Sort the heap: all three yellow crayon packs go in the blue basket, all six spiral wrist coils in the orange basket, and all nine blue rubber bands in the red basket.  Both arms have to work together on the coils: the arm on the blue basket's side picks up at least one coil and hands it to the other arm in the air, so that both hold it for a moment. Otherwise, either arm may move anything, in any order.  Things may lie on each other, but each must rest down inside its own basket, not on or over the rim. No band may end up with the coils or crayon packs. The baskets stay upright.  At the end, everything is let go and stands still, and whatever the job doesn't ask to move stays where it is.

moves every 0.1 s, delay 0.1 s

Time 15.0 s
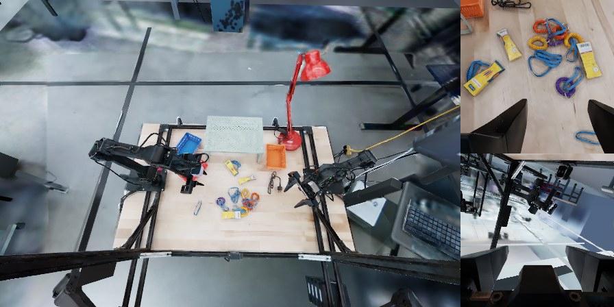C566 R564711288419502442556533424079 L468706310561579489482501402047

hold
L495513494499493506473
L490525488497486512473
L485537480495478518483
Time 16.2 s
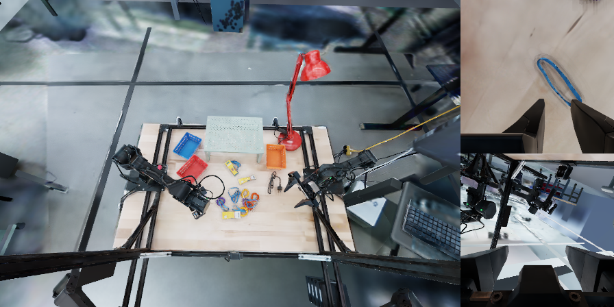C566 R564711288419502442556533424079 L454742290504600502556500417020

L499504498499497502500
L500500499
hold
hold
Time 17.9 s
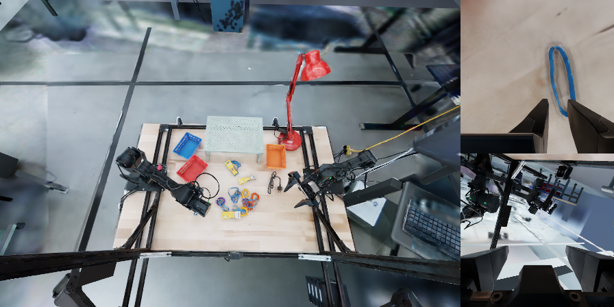C566 R564711288419502442556533424079 L452748289500600502587501451014

L499504501500497500500
L500505500500497500500
L500506500500497500500
L500505500500497500500
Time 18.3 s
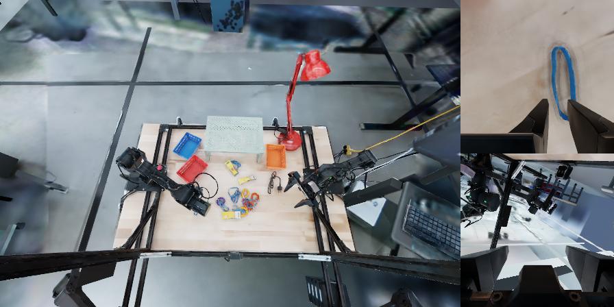C566 R564711288419502442556533424079 L452750289500600501589501454014

L499505500500497501500
L499505500501497501500
L499505500501497500500
L499505501500497500500
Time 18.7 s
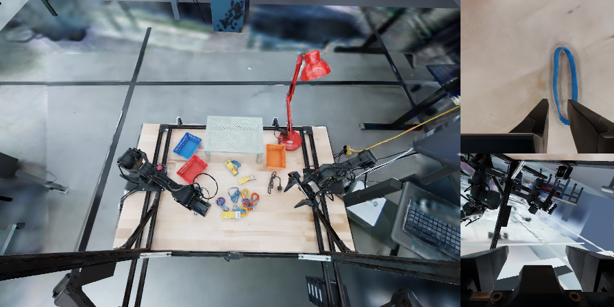C566 R564711288419502442556533424079 L452751289499600502590501457014

L500506501500497500500
L500504500
L500503499
L499504500
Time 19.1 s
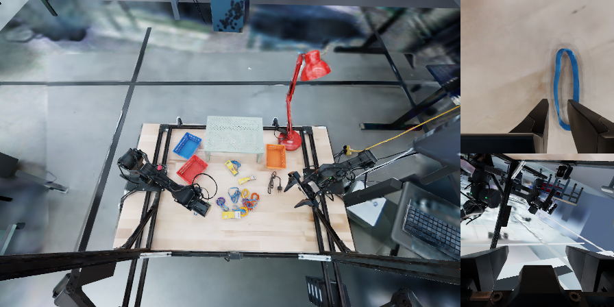C566 R564711288419502442556533424079 L452753289500600502592501460014

L500505501
L499506501
L499506500
L500505500
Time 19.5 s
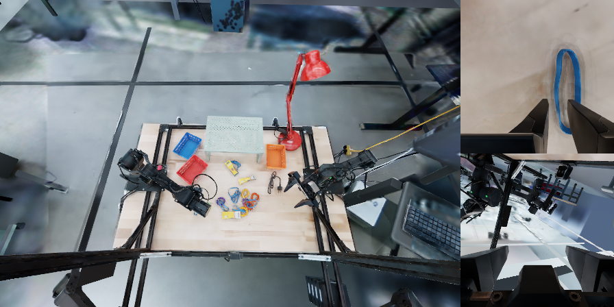C566 R564711288419502442556533424079 L452755289500600502592501460014

L500505500
L500505501
L499505500
L499505500
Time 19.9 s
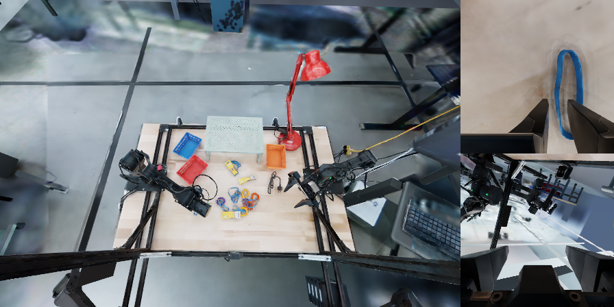C566 R564711288419502442556533424079 L452756289500600502592501460014

L499504500
L500504501
L500505500
L499505500
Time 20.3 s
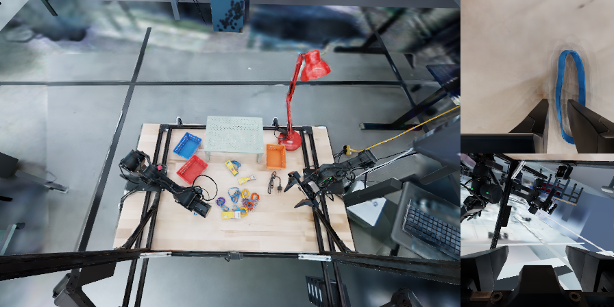C566 R564711288419502442556533424079 L452758289500600502592501460014

L499504501
L500504501
L500505500
L500505500
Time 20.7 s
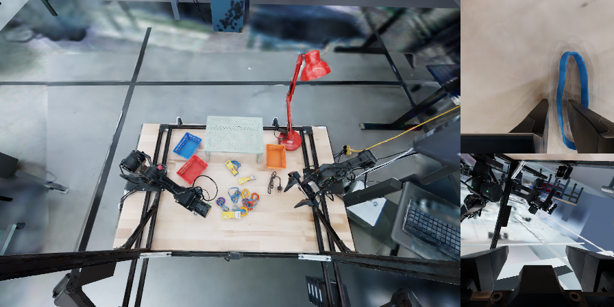C566 R564711288419502442556533424079 L452760289500600502592501460014

L499504501
L500500500
hold
hold
hold
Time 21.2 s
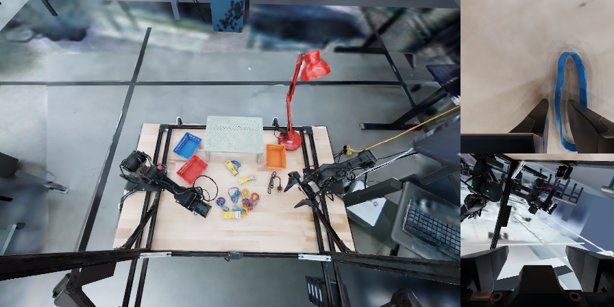C566 R564711288419502442556533424079 L452760289500600502592501460014

hold
L499500501500500500486
L498499501500500500486
L498499501500500500495
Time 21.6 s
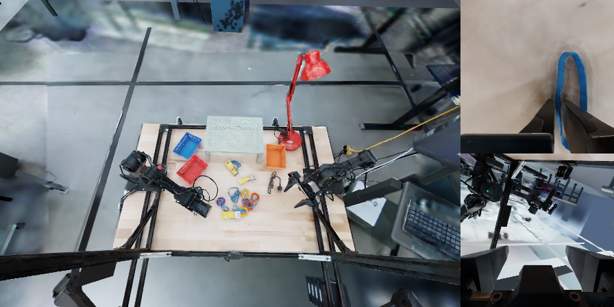C566 R564711288419502442556533424079 L452760289500600502592501460004

hold
L500489501
L499478501
L500465500
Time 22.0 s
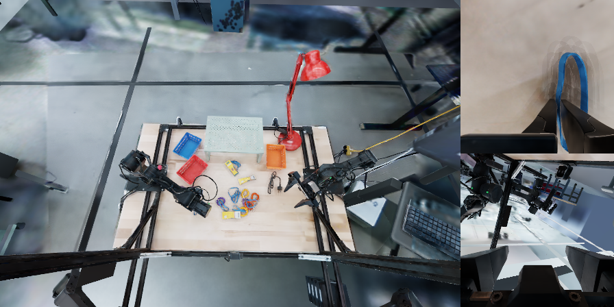C566 R564711288419502442556533424079 L452757289500600502592501460003

L500459499
L500462500
L500468501
L500483500
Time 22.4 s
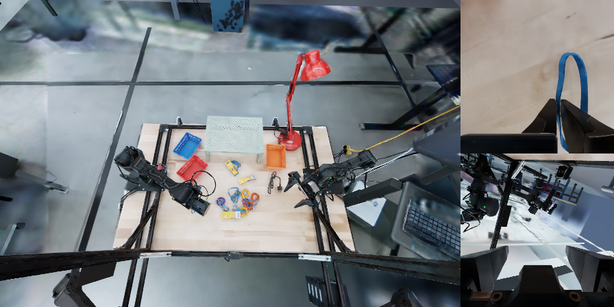C566 R564711288419502442556533424079 L452741289500600502592501460003

L500494500
hold
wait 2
L497498513500498500498
L493496526500496500498
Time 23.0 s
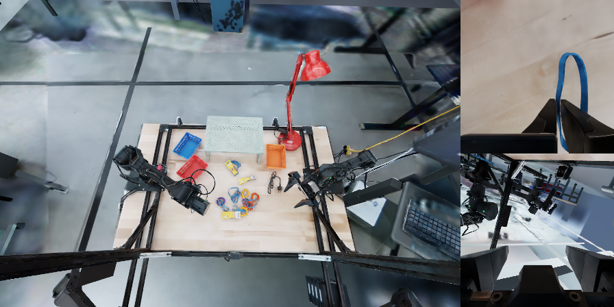C566 R564711288419502442556533424079 L452739290500600502592501461003

L489494543500494500498
L486493553500493500498
L484492559500492500498
L484491560500491500498
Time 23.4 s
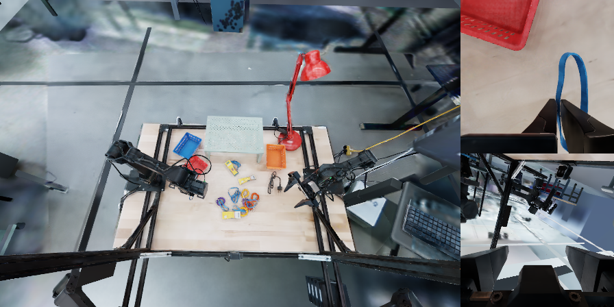C566 R564711288419502442556533424079 L447737310499600502595501470003

L485491558500492500498
L486492554500492500498
L489494542500494500498
L491495531500496500498
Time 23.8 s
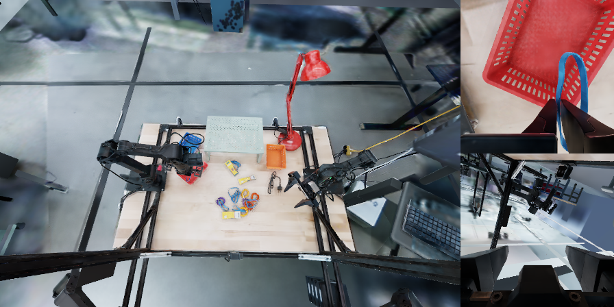C566 R564711288419502442556533424079 L442734329499600501598501480003

L496497515
L499499505
hold
hold
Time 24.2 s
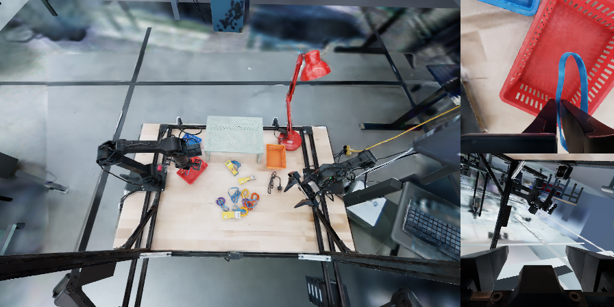C566 R564711288419502442556533424079 L440733335499600501598501482003

hold
L500511499
L501523498500499500498
L501534498500498500498
L501539498500498500498
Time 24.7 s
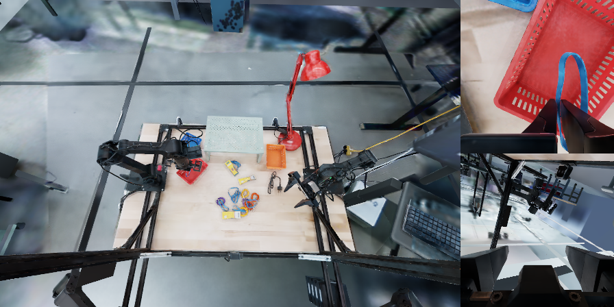C566 R564711288419502442556533424079 L440740335499600501599501483003

L501538499
L500535500
L500528500
L500524499
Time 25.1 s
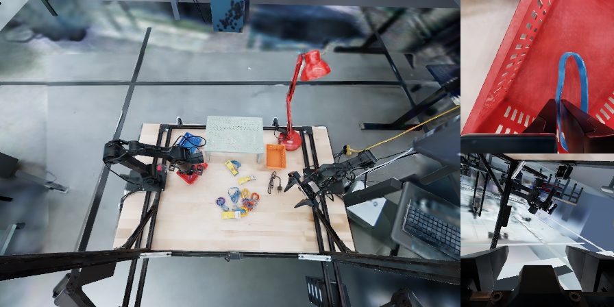C566 R564711288419502442556533424079 L440754334499600501599501484003

L500513500500499500514
L500506500500500500513
L499501500500500500510
hold
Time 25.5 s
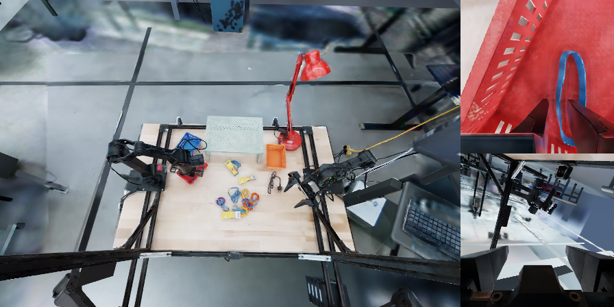C566 R564711288419502442556533424079 L440758334499600501599501484014

hold
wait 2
L500486500
L500472500
L502458497
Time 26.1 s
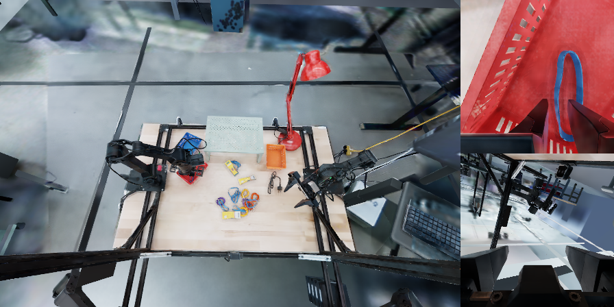C566 R564711288419502442556533424079 L440754334500600501599501485015

L503451494
L516462477501507498532
L527477462503514497532
L538489456504516496520
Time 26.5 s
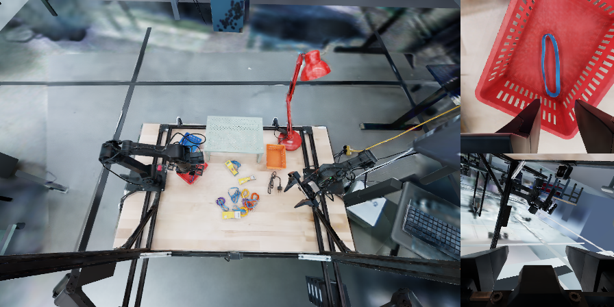C566 R564711288419502442556533424079 L446738326501600503597499475043

L542493457504515496500
L548499471505519496500
L554501484507523495500
L557504501507524495500
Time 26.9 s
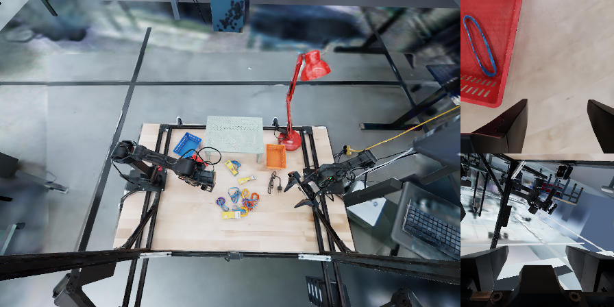C566 R564711288419502442556533424079 L462737314507599508589497455046

L559505509507524494500
L560506516506523494500
L560506516507523495500
L559506516507523495500
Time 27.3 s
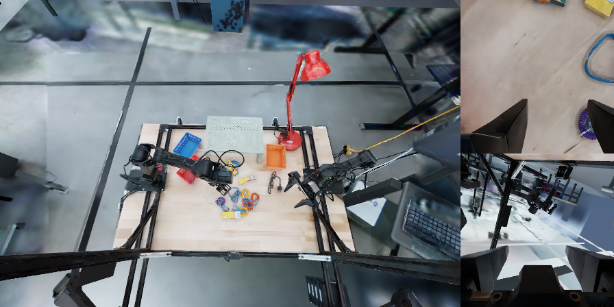C566 R564711288419502442556533424079 L486740318518598512569496428046

L559506516507523495500
L556505515506521495500
L553505514505520495500
L541504510504516496500
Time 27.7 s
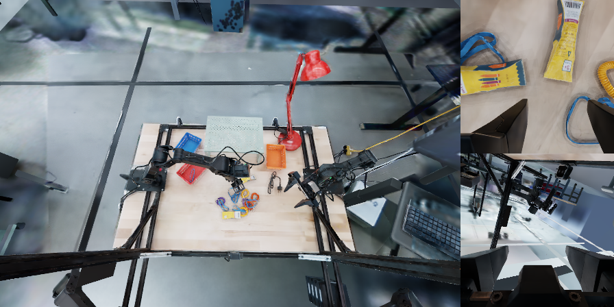C566 R564711288419502442556533424079 L511743324529595513541500409046

L530503507503511497500
L515501504502505499500
L505501501
hold
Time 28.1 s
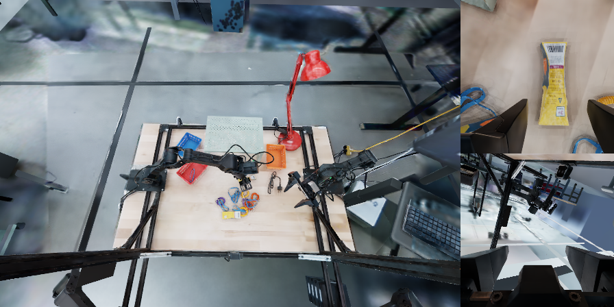C566 R564711288419502442556533424079 L518744326532594512531502405046

hold
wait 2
L505513501
L510525503500501499500
L510527504
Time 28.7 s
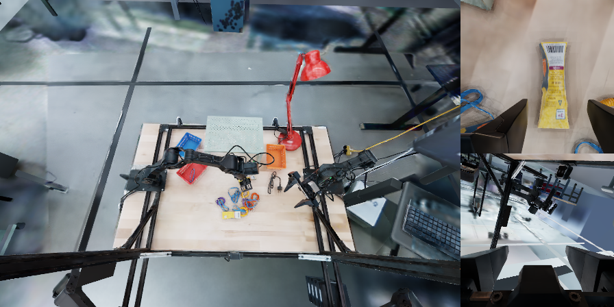C566 R564711288419502442556533424079 L520749327532594512531501405046

L508522504
L507519503
L507517502
L504510501
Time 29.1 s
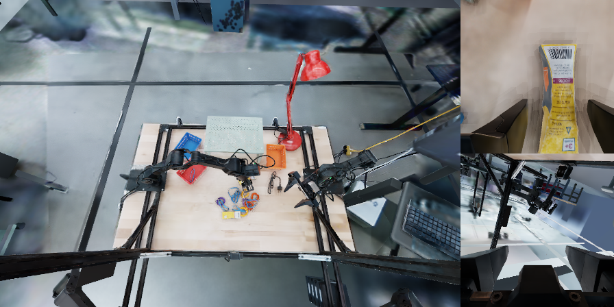C566 R564711288419502442556533424079 L523757328532594512531501405046

L502503500
L500500500499500500460
L500500500499500500460
L500500499500500500467
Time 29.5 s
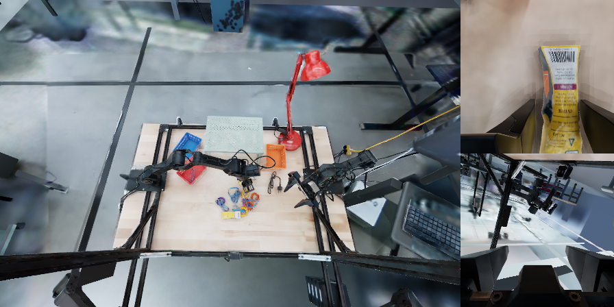C566 R564711288419502442556533424079 L523758328533594512531501405030

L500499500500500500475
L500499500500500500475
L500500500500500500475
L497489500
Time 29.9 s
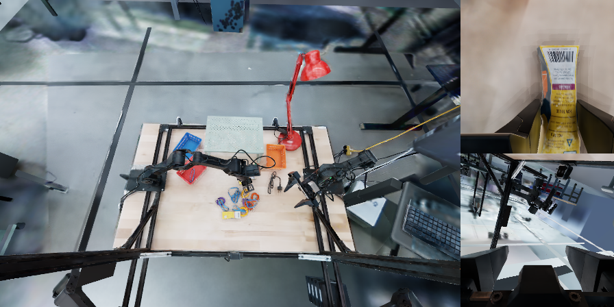C566 R564711288419502442556533424079 L523758328532594511531501405026

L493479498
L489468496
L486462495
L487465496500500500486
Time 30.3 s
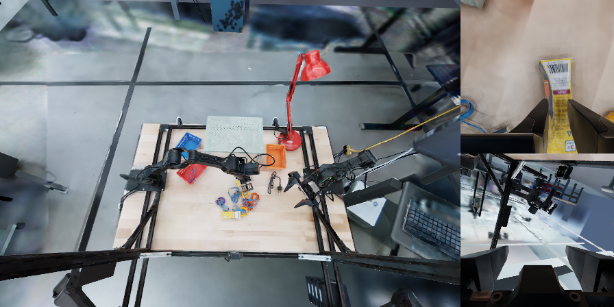C566 R564711288419502442556533424079 L519747327533594511530501405000

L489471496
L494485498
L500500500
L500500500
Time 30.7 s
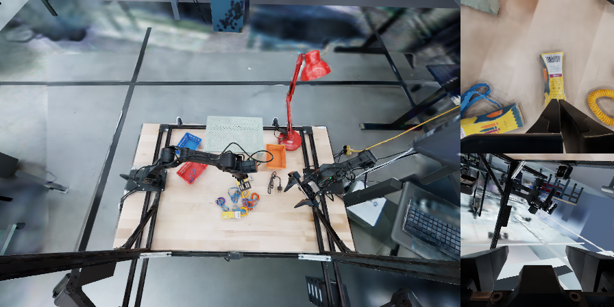C566 R564711288419502442556533424079 L517740326533594511530501405000

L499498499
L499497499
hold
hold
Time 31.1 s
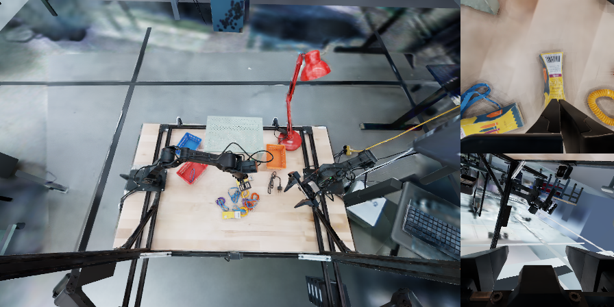C566 R564711288419502442556533424079 L517739326533594511530501405000

hold
L499506499498500506540
L497511498496499512540
L496513498495499515537
L495513497495499514517
L498506498497500508505
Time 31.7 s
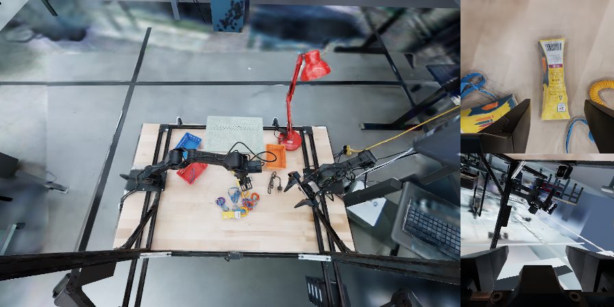C566 R564711288419502442556533424079 L516744325516599506531501405045

L499503499
hold
hold
hold
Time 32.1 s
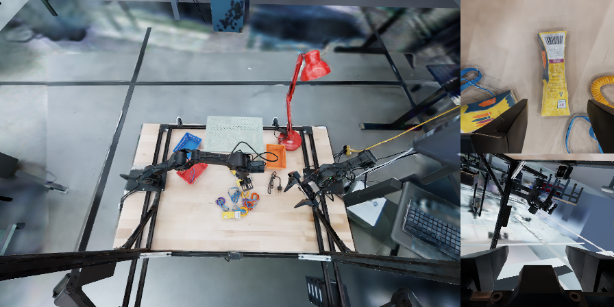C566 R564711288419502442556533424079 L516744325513599505532501405046

L504514501500499500500
L509528502
L509530503501499500500
L507525503
L504520502
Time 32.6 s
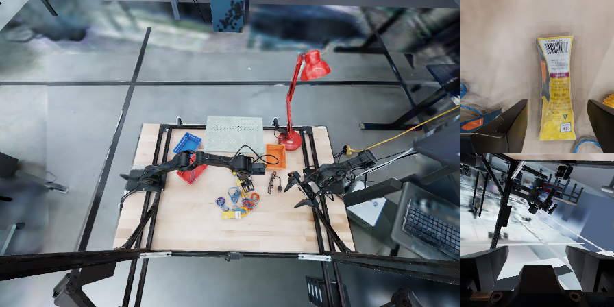C566 R564711288419502442556533424079 L519754326514599506533501405046

L503520501
L502510501
L501503500
L500500500500500500460
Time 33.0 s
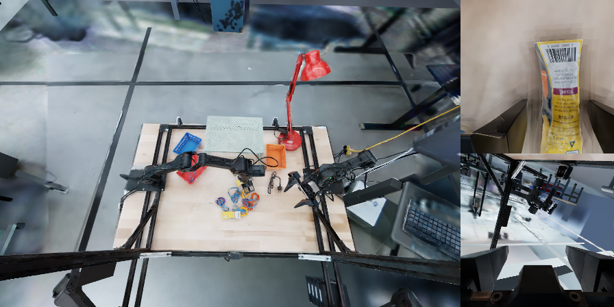C566 R564711288419502442556533424079 L519760326513599506533501406046

L500500500500500500460
L500500500500500500467
L500499500500500500474
L500500500500500500474
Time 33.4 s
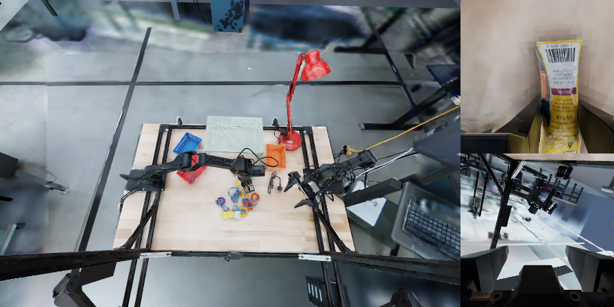C566 R564711288419502442556533424079 L519759326513599506533502406027

L500500500500500500474
L498489499
L497479499
L496466499
L495458498
L494461498
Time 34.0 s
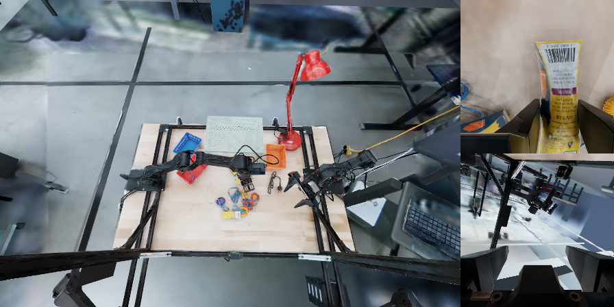C566 R564711288419502442556533424079 L518748326513599506533502405027

L495468499
L497483499
L499494500
hold
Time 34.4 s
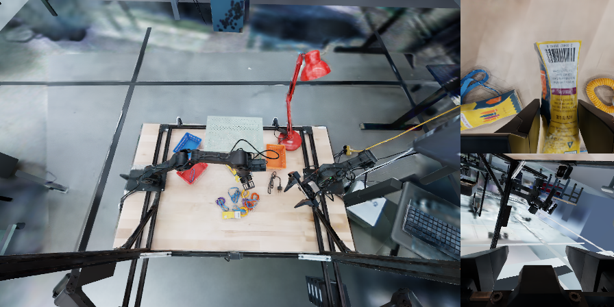C566 R564711288419502442556533424079 L517740325514599506533501405027

hold
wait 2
L486499500499497500490
L472499500499494500490
L454499500500491500490
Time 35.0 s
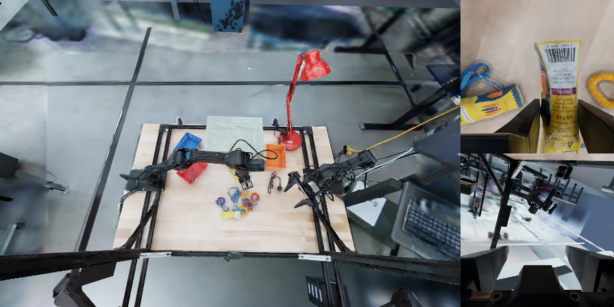C566 R564711288419502442556533424079 L512740325513599506536501407027

L444498501500490500490
L437498500500489501490
L436498501499488500490
L435497501500488500490
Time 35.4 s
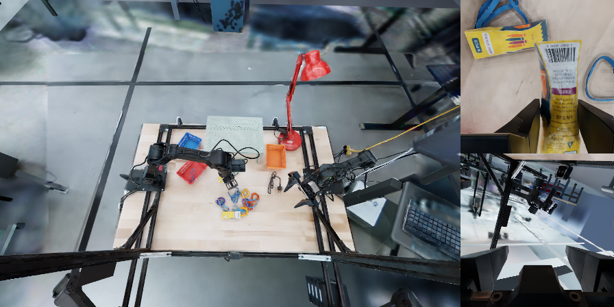C566 R564711288419502442556533424079 L491738325512599508548501412027

L435498500500488500490
L435497503500488500490
L435497506499487500490
L440497518499486500490
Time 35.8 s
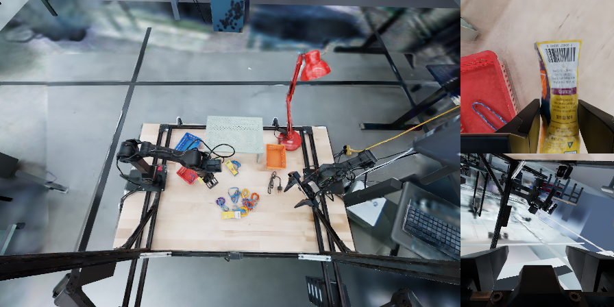C566 R564711288419502442556533424079 L461736326511599510564501423027

L443497528500486501490
L455496543500487500490
L465496552500489500490
L478496560500491500490
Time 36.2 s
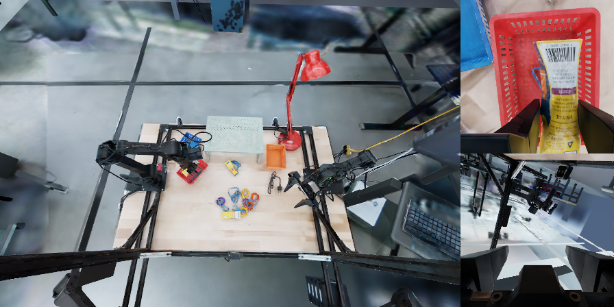C566 R564711288419502442556533424079 L443734342508599511578501437027

L485496563500492500490
L490496562500492500490
L491496561501492500490
L493497548501493500490
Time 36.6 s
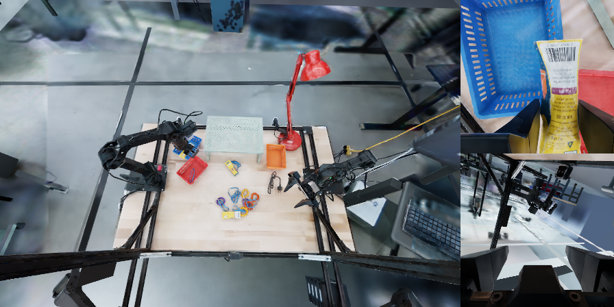C566 R564711288419502442556533424079 L437733367506599512584501446027

L495497538500495499490
L498499519
L500500506
hold
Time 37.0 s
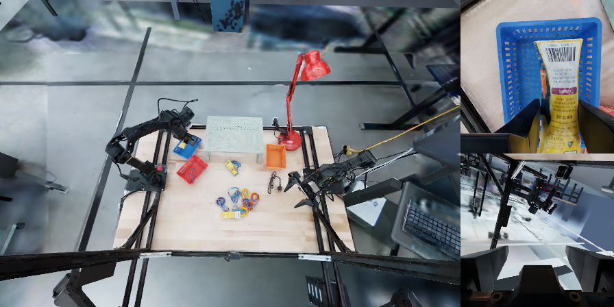C566 R564711288419502442556533424079 L436733376506599512587500450027

hold
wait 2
L500512500501499500490
L501523501
L501534501501498500490
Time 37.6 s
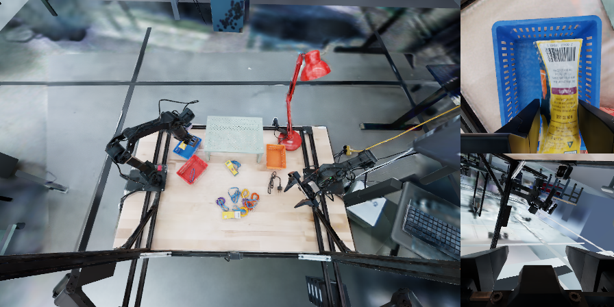C566 R564711288419502442556533424079 L436737376507599513587500451027

L501538501
L501538501
L501535501
L500529500
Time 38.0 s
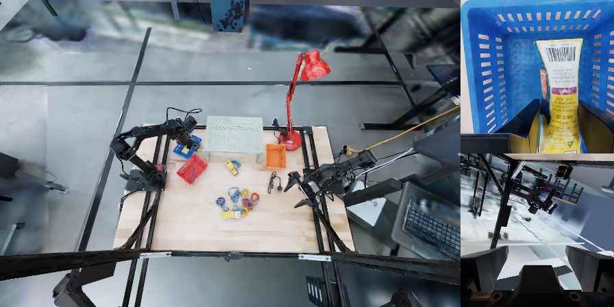C566 R564711288419502442556533424079 L436752376506599513588501452027

L500523500
L500513500500500501514
L500505500500500501513
L500501500500500500512
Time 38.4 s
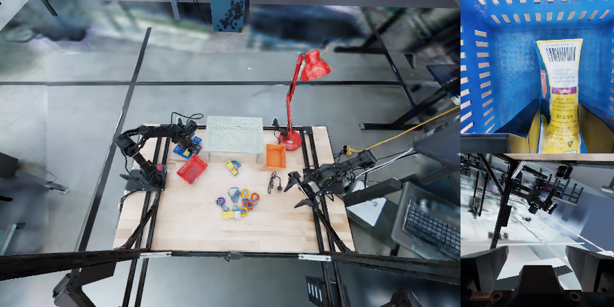C566 R564711288419502442556533424079 L436758376505599513588502452037

hold
hold
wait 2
L500485500
L500469500
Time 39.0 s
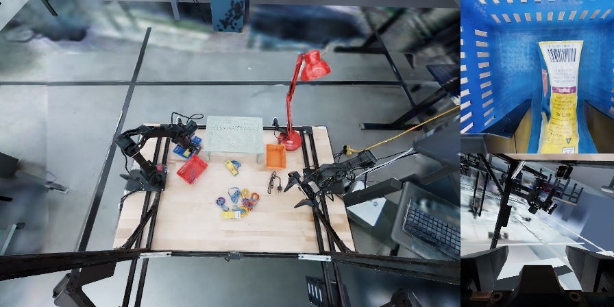C566 R564711288419502442556533424079 L436757376506599513588501452039

L499455496
L497450490
L492464470500505501507
L487481450499510501507
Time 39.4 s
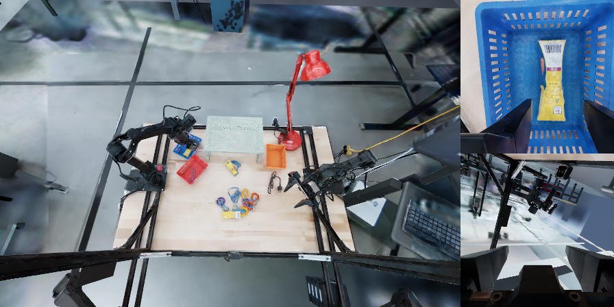C566 R564711288419502442556533424079 L435741373506599513587501451040

L484494439498512502505
L484496439499512501500
L490498438499512501500
L497498437499512501500
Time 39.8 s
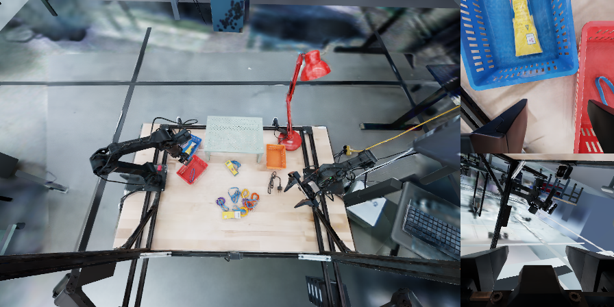C566 R564711288419502442556533424079 L429737346506599510576502435046

L511499439499513502500
L521501442499515502500
L534502448499518501500
L543503454499519501500
